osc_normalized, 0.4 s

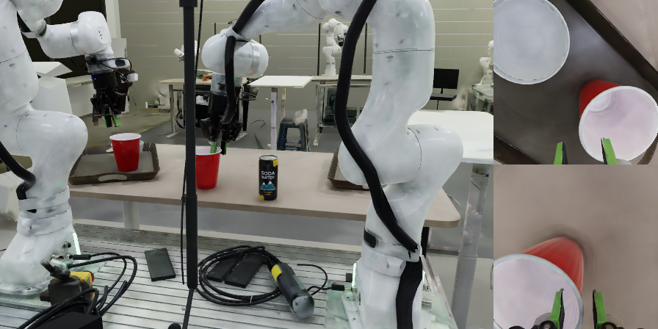R 332 61 106, -12 11 -99, 70 -70 -16, 28. L 418 446 155, -4 -15 -99, -26 -95 16, 33. Camera -883 -301 429, 94 21 -28, 22 -98 0

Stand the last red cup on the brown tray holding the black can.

[0.001, 0.001, 0.028, 0.001, 0.003, 0.002, 0.92, -0.160, -0.499, 0.098, 0.019, -0.003, -0.005, -0.87]
